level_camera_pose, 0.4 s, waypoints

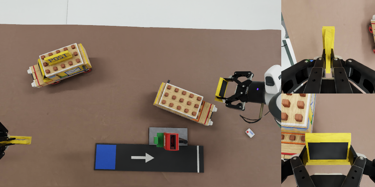R 338 704 129, -55 80 23, 30 -7 95, 74. L -392 587 -61, 2 100 0, 6 0 100, 11. Camera 878, 2 99 15, 100 -2 0
R585676282445580523530493595074 L402647235502600500506500600011

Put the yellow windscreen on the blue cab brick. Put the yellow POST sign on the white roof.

R576675266424557530536498593035 L400646235500600500507500600001
